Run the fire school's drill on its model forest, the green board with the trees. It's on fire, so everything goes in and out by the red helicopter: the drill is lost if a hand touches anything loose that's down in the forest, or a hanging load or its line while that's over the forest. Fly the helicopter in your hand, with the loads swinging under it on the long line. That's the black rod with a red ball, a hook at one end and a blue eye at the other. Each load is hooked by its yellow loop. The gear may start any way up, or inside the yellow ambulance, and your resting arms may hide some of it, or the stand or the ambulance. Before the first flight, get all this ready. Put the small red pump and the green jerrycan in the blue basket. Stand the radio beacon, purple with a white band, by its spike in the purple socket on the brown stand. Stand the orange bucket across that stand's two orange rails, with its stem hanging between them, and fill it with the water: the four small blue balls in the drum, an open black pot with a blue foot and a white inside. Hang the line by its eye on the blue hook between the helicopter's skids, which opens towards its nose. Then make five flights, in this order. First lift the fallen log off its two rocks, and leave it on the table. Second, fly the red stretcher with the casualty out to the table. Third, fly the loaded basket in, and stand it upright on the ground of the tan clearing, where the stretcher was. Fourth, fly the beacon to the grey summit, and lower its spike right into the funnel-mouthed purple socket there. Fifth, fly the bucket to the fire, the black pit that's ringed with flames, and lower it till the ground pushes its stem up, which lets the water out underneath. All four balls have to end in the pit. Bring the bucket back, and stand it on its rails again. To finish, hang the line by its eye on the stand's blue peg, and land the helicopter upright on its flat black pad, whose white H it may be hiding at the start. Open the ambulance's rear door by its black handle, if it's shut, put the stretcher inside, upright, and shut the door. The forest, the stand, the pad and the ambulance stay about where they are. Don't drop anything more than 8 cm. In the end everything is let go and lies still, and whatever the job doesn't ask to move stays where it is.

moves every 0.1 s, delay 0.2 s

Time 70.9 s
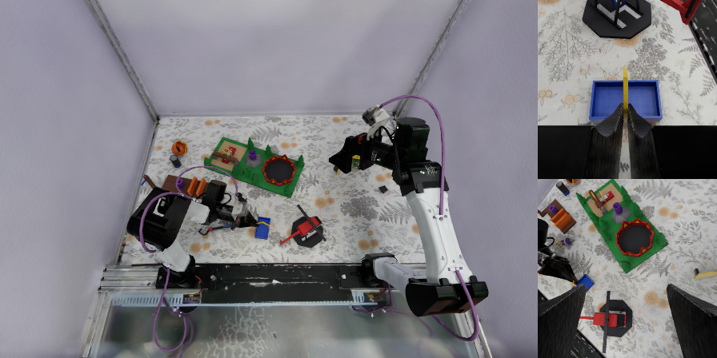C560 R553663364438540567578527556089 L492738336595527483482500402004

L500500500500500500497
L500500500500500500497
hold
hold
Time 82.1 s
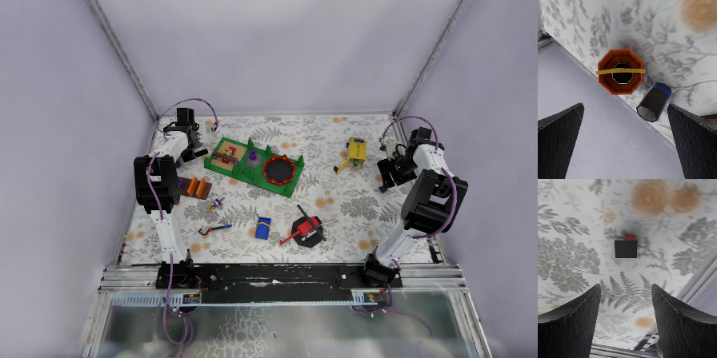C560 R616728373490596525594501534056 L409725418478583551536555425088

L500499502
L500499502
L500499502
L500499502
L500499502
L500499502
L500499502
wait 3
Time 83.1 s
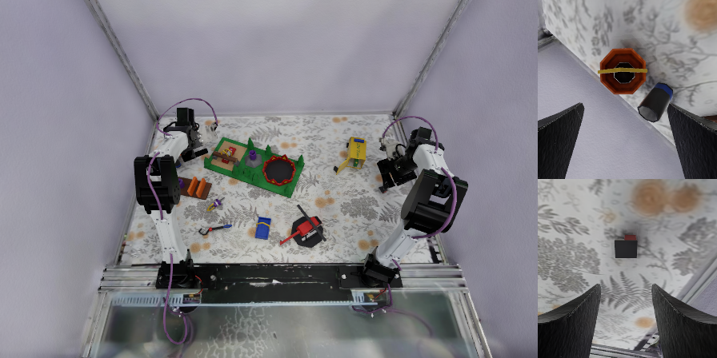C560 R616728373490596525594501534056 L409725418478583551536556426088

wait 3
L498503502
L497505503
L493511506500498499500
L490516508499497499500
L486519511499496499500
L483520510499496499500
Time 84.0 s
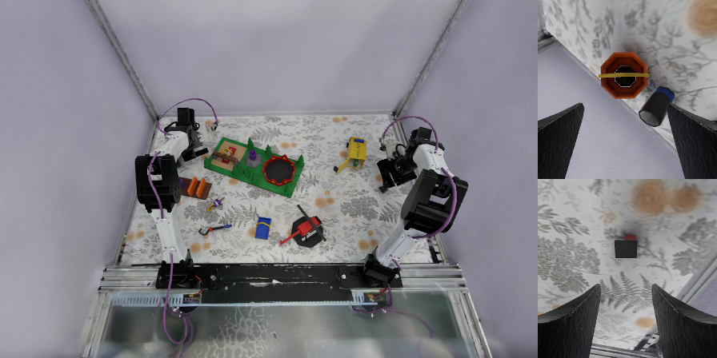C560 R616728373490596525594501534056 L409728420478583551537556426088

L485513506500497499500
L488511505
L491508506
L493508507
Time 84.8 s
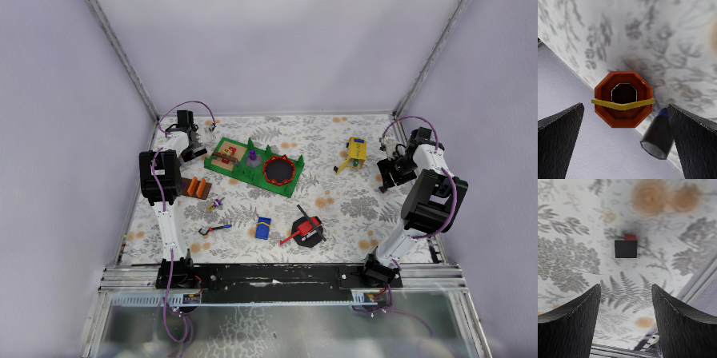C560 R616728373490596525594501534056 L405736425476583550540555427088

L493507504
L493507504
L494504502
L495502501
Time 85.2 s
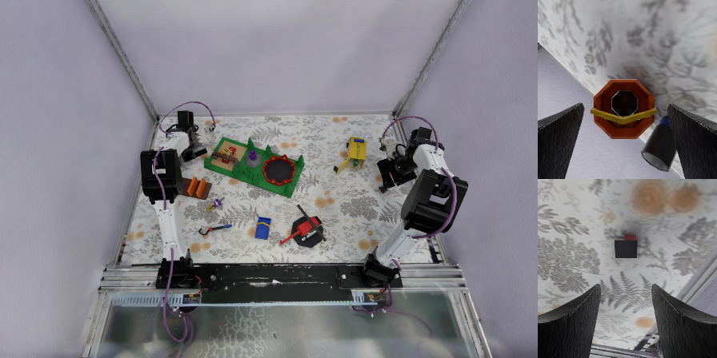C560 R616728373490596525594501534056 L404738426476583550540556427088

L496500501
L496500500
L496500500
L496501500
L496501499
L496501499
L496501499
L496501499
L496501499
L497501499
hold
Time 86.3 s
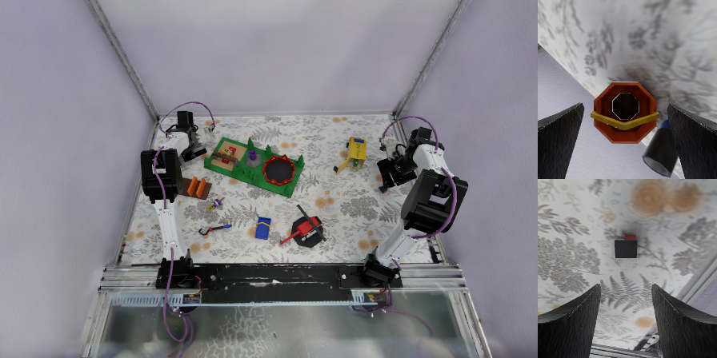C560 R616728373490596525594501534056 L403739427476583550541556428089

hold
L502501500
L502501500
hold
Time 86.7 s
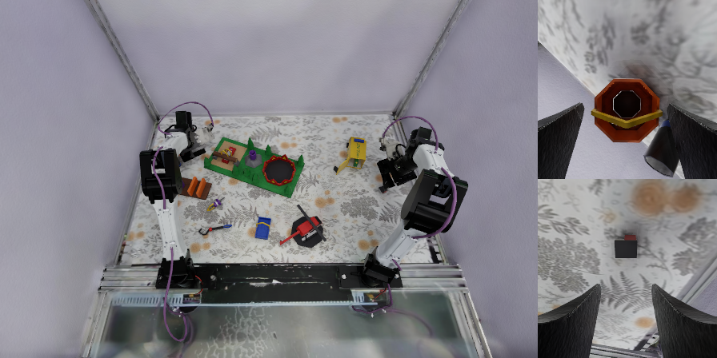C560 R616728373490596525594501534056 L402739427475583550541556428089

hold
hold
L501500499500499500460
L500501499500499500460
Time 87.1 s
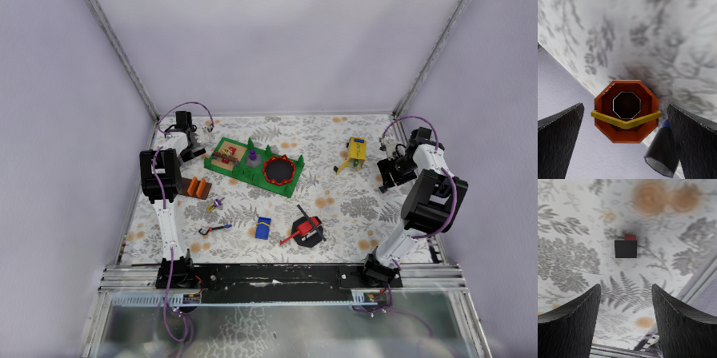C560 R616728373490596525594501534056 L403739427476583550540556427089

L500500499500499500460
L500500499500499500460
L500500499500499500460
L500500499500499500460
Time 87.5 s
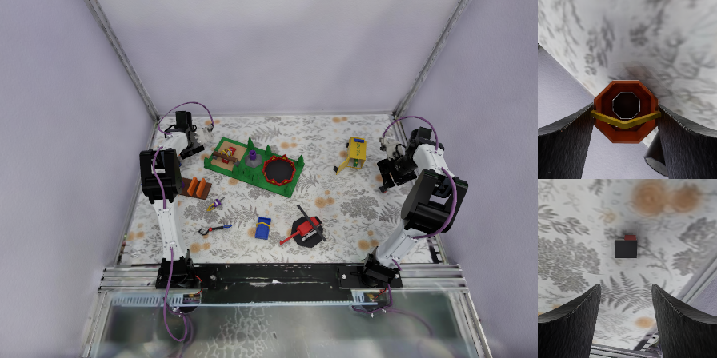C560 R616728373490596525594501534056 L403739427476583550540556427063

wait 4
L500497499
L501494499
L501485499
L501475499500500499490
L502459498500499496490
L503445497500499492490
L504432492501498486490
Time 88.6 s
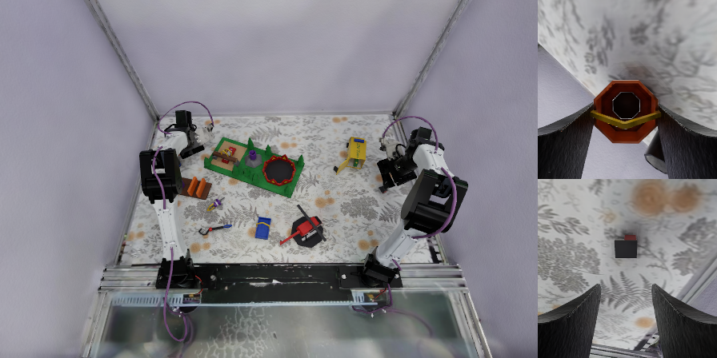C560 R616728373490596525594501534056 L403737427476584549541555427063

L506423485501497480490
L511428470501496475490
L519436459501496472490
L527457448499497473490
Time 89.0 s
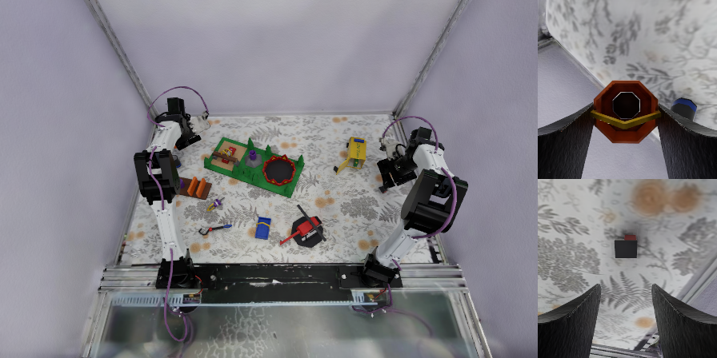C560 R616728373490596525594501534056 L403721427487585551551550430063

L532476445498498474490
L533493444497499476490
L532501446497499477490
L529499450499499477490
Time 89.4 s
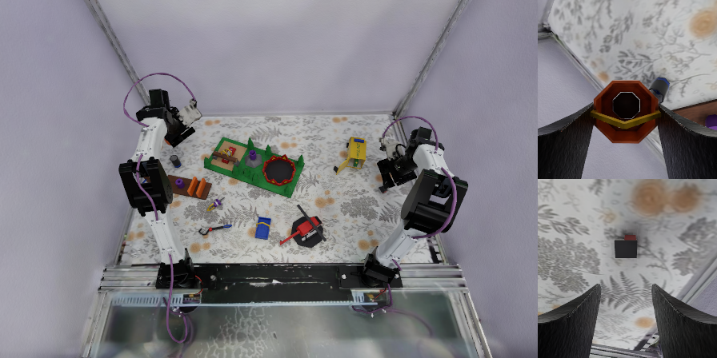C560 R616728373490596525594501534056 L408710416502585553562540433063

L528494454502498478490
L528492458504498478490
L529495459505498478490
L529498461505498478490
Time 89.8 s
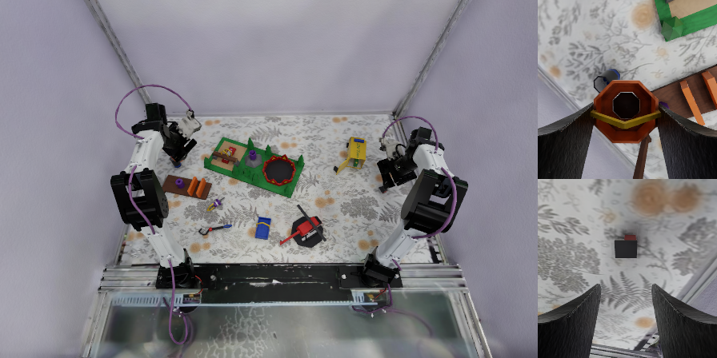C560 R616728373490596525594501534056 L416713398518585549571522434063

L527504464504499479490
L524506470504499481490
L521506477504500483490
L519505481504500486490
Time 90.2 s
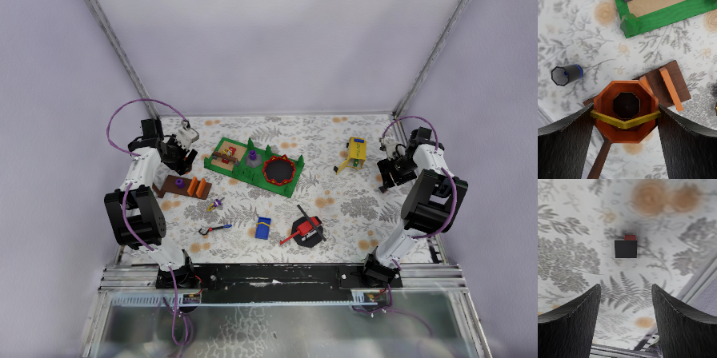C560 R616728373490596525594501534056 L423715386531580551577510437063

L515500488504501489490
L513500491504501491490
L510501493504501493490
L510504491503501493490
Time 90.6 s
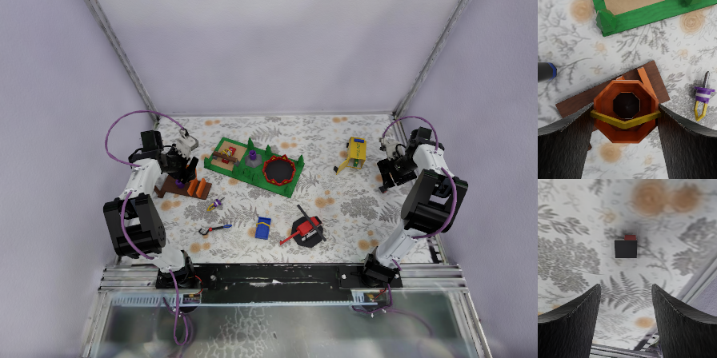C560 R616728373490596525594501534056 L426718382537577552578504438063

L509505490502501494490
L509503491503501494490
L508501493503501495490
L507501494503502495490
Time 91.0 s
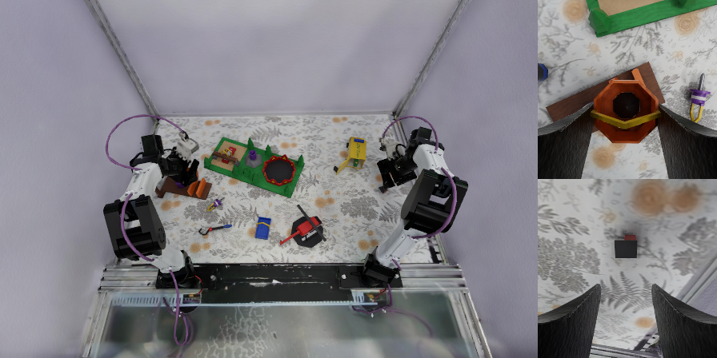C560 R616728373490596525594501534056 L427721380539575553579502439063

L506502496503502496490
L506501495502502496490
L506501494502502497490
L506500495501502497490
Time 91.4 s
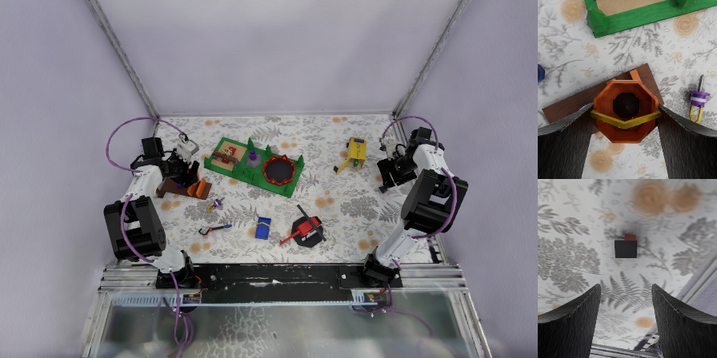C560 R616728373490596525594501534056 L427722380540574554579502439063

L506499495501502497490
L506499494501502497490
L506499494501502497490
L506499494501502497490
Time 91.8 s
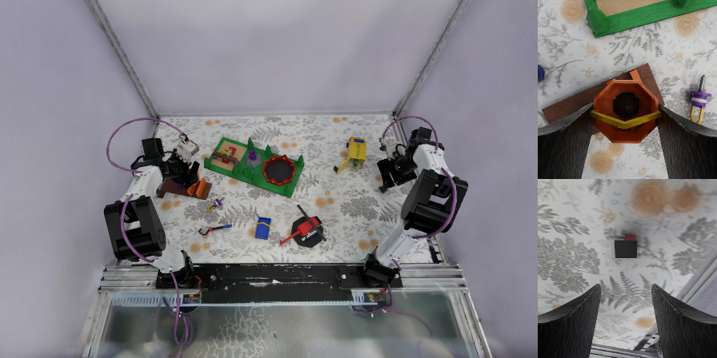C560 R616728373490596525594501534056 L427722380540574554579502439063

L506499494501502497490
L506499494501502497490
L505499495501502497490
L503498497
L502498499
hold
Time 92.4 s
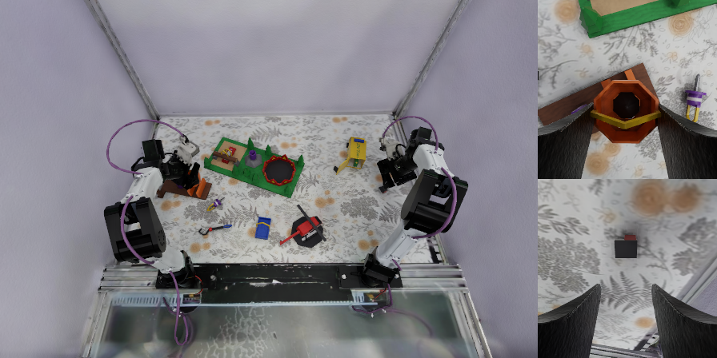C560 R616728373490596525594501534056 L429722379542573554579500438063

hold
hold
L501502500
L500505500
L500508501
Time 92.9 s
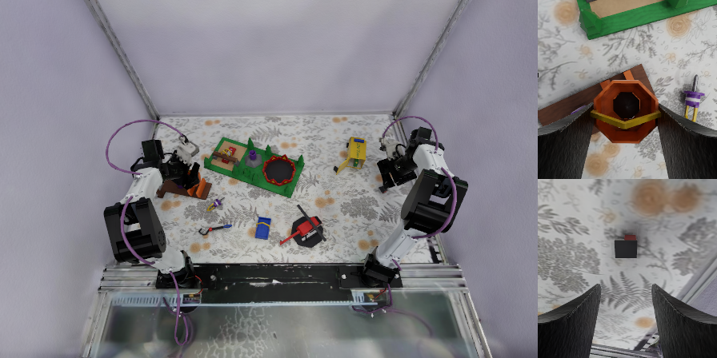C560 R616728373490596525594501534056 L429722379543572554578500438063

L500509501
L500510502
L500509502
L500510502
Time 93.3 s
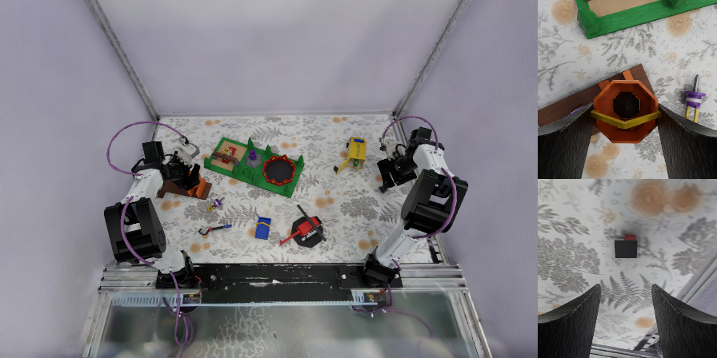C560 R616728373490596525594501534056 L429723379543572554578500438063

L500512501
L500515501
L500517500
L500517501
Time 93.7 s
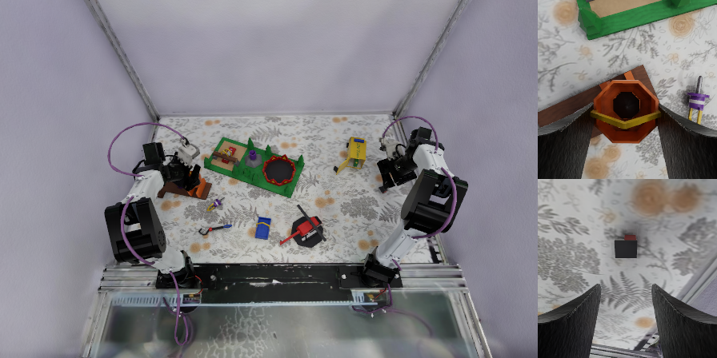C560 R616728373490596525594501534056 L429724379543571555578502438063

L500517501
L500516501
L500516501
L500514500
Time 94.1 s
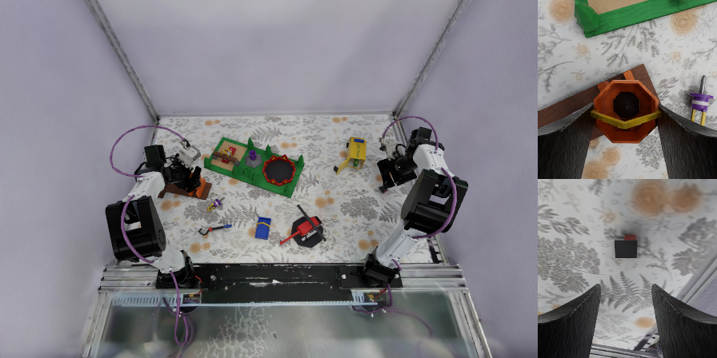C560 R616728373490596525594501534056 L429727379543571555578502438063

L500512500
L500509500
L500509500
L500509500
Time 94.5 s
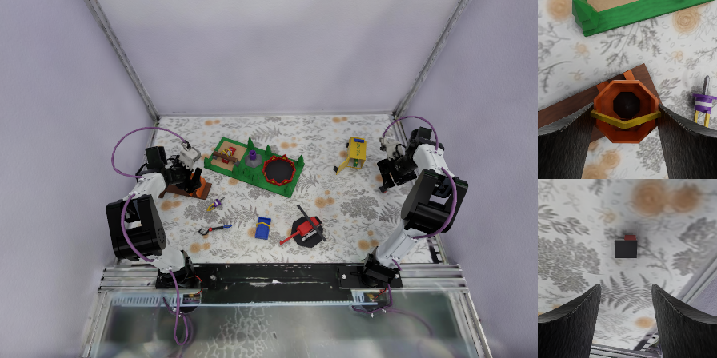C560 R616728373490596525594501534056 L429729379543571556578502438063

L500509500
L500509499
L500509499
L500509499
L500509499
L500509499
L500508499
L500504500
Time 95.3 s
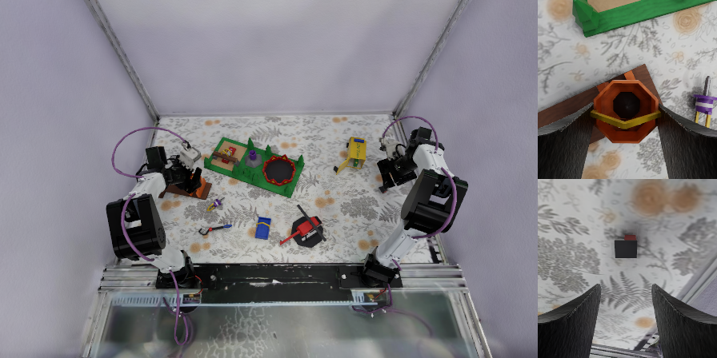C560 R616728373490596525594501534056 L429730379543572555578501438063

L500500500
L500500500500500500490
hold
hold
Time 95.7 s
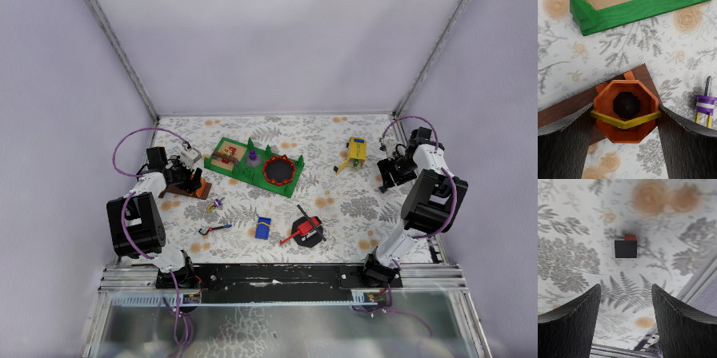C560 R616728373490596525594501534056 L429730379543572555578501438063

L500500500500500500516
L500500500500500500516
L500500500500500500515
hold
hold
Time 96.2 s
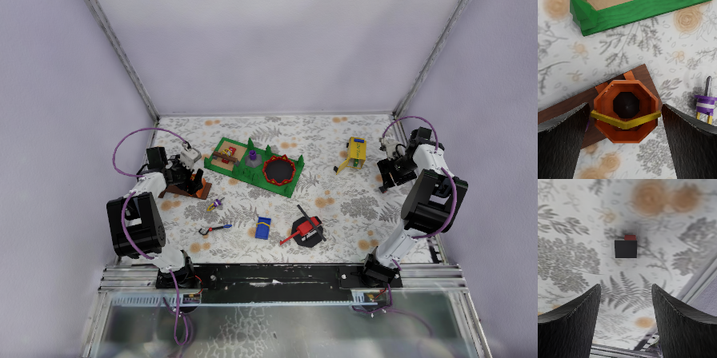C560 R616728373490596525594501534056 L429730379543572555578501438078

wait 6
L498497498
L497495496
L493486490
L490478485
L489468482500499500500
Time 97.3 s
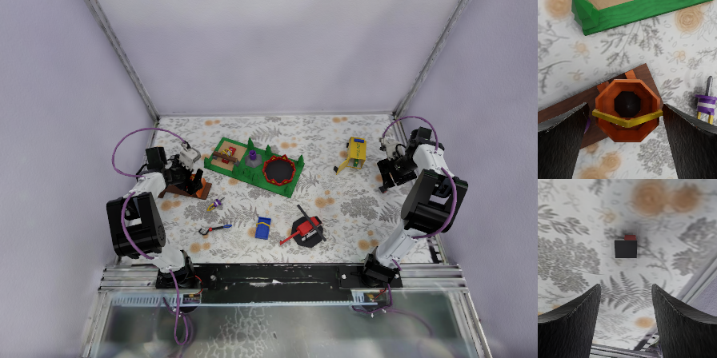C560 R616728373490596525594501534056 L428730379543572555579500438078

L489459483502497501500
L492456489503492501500
L493455495504487502500
L495457500504481502500
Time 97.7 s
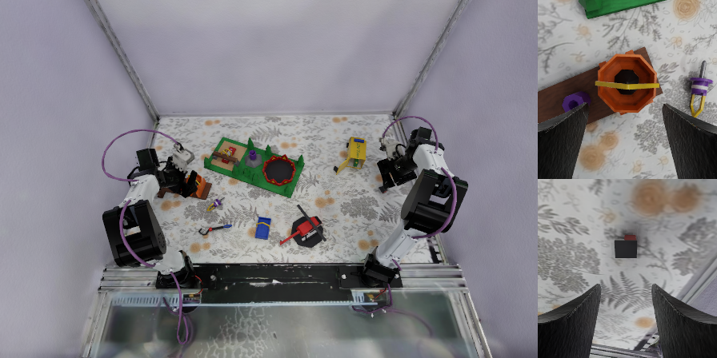C560 R616728373490596525594501534056 L424724373541572556581500441078

L494459503503475502500
L493461506503471503494
L493462509504469503494
L489465515505467503493
